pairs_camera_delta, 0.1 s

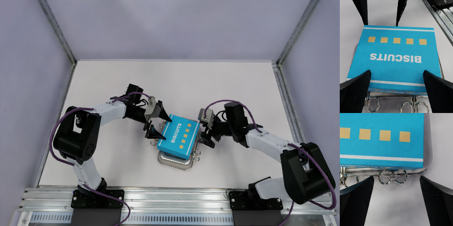R 139 86 981, -77 5 64, 30 -85 43, 74. L -13 63 948, 94 34 7, -27 83 -48, 81. Camera 965, -1 -52 -85

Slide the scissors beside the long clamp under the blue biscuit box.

R: position x=+1 y=+0 z=+0 rotation rx=+0.0 ry=-0.1 rz=-0.2 grip=-1 | L: position x=+0 y=+0 z=+0 rotation rx=+0.0 ry=-0.2 rz=+0.0 grip=+1
